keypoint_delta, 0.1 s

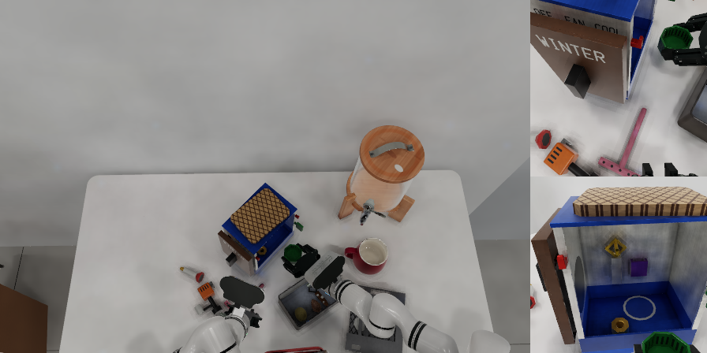R 68 1254 373, -54 59 61, 75 0 67, 48. L -56 1222 217, 11 93 35, 93 4 -38, 17. Camera 1328, -1 90 44, 100 1 0

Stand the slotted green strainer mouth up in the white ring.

R490502509532499530468499472 L500500500505500498496500502
